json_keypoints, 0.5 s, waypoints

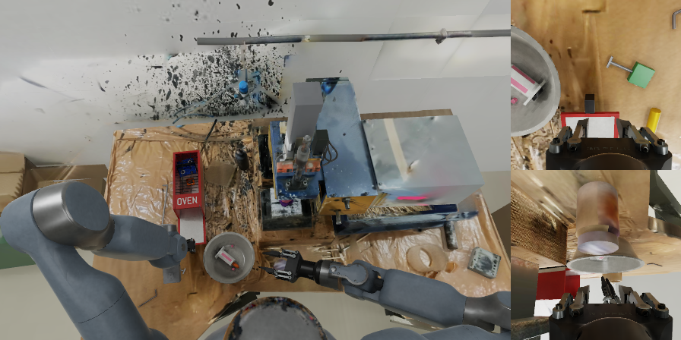R 299 -20 115, 32 87 -38, -94 34 1, 42. L 375 236 67, 31 2 -95, -4 100 1, 40. Camera 48 24 1187, 47 -3 -88, -5 -100 1
{"right": {"points": [261.3, -124.6, 160.4, 328.3, -30.9, 115.0, 270.3, -9.5, 115.4]}, "left": {"points": [338.0, 233.3, 181.0, 374.1, 265.8, 67.3, 376.2, 206.1, 66.6]}}

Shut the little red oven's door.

{"right": {"points": [261.2, -124.6, 160.3, 328.4, -30.9, 114.8, 270.0, -9.5, 115.2]}, "left": {"points": [313.2, 213.2, 169.0, 352.5, 245.1, 56.1, 355.4, 185.4, 56.1]}}
